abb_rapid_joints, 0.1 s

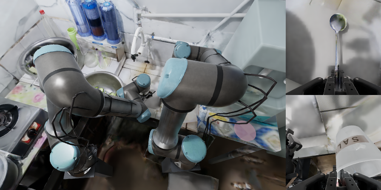R joints 74 -79 110 -76 -85 191, 327 -221 127, -66 28 -70, -46 -88 8, 9. L joints 29 -66 122 -150 -81 -242, 401 -78 -23, 18 1 -98, 2 -100 0, 12. Camera -131 -43 930, 51 -4 -86, -6 -100 1
T_ROB_R: MoveAbsJ [73.8,-79.4,110.4,-75.5,-85.1,191.5], vmax, fine, tool0;
T_ROB_R: g_MoveTo 8.9;
T_ROB_L: MoveAbsJ [28.6,-65.9,121.6,-150.3,-81.1,-242.3], vmax, fine, tool0;
T_ROB_L: g_MoveTo 12.3;

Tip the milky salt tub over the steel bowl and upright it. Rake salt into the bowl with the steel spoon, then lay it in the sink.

T_ROB_R: MoveAbsJ [74.0,-76.9,110.7,-77.3,-86.3,190.9], vmax, fine, tool0;
T_ROB_R: g_MoveTo 0.0;
T_ROB_L: MoveAbsJ [28.8,-62.7,121.4,-153.4,-81.1,-242.1], vmax, fine, tool0;
T_ROB_L: g_MoveTo 0.0;
